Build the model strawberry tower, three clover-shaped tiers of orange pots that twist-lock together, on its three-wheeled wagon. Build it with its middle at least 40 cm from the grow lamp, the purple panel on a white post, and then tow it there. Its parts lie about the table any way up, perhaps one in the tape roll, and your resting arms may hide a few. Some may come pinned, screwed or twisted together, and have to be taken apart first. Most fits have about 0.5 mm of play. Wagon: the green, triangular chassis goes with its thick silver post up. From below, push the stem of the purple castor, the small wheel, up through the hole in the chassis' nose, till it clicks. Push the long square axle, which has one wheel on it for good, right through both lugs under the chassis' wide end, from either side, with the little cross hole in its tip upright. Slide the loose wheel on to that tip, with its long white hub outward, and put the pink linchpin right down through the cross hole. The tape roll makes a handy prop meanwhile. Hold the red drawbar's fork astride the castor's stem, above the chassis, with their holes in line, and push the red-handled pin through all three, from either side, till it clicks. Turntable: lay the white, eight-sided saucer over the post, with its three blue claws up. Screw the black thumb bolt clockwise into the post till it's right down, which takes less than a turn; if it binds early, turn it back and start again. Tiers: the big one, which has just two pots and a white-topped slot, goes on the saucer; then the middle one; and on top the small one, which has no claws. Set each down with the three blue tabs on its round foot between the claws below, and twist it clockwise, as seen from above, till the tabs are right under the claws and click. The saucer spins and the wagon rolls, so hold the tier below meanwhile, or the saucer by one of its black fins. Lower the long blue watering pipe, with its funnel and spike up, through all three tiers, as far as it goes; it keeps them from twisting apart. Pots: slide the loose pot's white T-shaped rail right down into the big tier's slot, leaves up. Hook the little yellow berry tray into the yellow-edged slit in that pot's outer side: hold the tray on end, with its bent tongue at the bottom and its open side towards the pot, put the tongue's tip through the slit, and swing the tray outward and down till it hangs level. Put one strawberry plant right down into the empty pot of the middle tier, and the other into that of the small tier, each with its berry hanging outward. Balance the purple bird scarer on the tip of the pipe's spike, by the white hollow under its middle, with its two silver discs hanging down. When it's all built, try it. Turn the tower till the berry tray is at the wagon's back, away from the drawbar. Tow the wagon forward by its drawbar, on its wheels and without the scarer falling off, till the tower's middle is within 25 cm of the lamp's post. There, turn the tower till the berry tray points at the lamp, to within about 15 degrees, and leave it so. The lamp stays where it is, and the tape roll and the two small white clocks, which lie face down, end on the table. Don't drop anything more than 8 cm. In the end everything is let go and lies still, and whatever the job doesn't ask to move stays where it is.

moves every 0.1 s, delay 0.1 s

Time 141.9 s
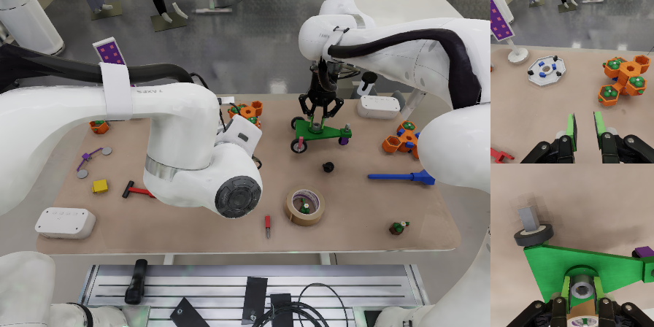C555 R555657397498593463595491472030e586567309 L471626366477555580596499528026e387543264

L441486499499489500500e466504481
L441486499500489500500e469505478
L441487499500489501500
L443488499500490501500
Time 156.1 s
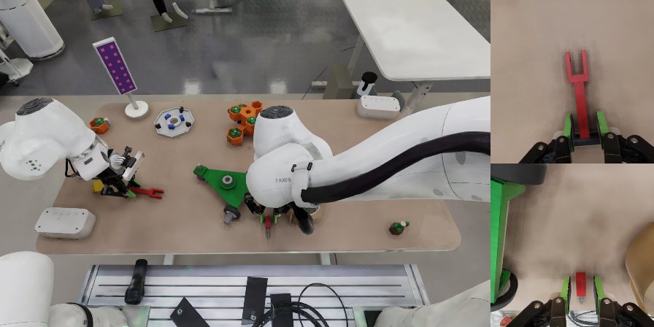C555 R512675324499596474600499495032e585547271 L410675350527596494481499402032e318596261

hold
hold
hold
hold
hold
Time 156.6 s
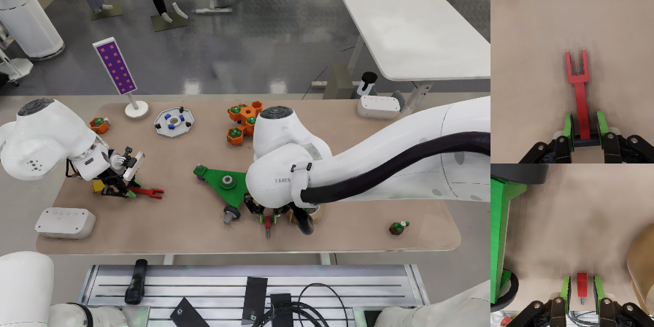C555 R511675324499596474600500495032e584547271 L410675350527596494481499402032e318596261

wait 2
R501500500500500500468 L500500500500500500468
R501500500500500500468 L500500500500500500468
R500500500500500500471 L500500500500500500470
R500499500500500500481 L500500500500500500480
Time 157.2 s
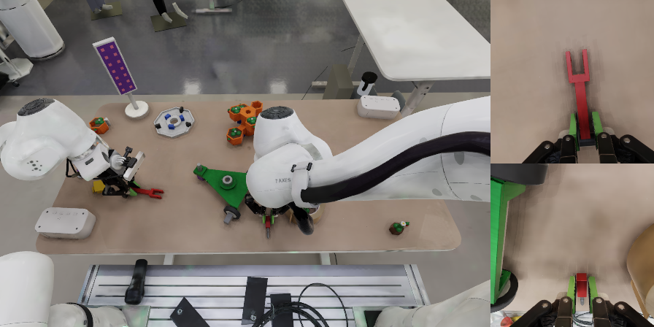C555 R512675324499596474600500495012e585547271 L410675350527596494481499402012e318596261

R500499500500500500488 L500500500500500500488
R500500500500500500488 L500500500500500500488
R500500500500500500488 L500500500500500500488
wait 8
R500485500 L500487500
R500470500 L500473500
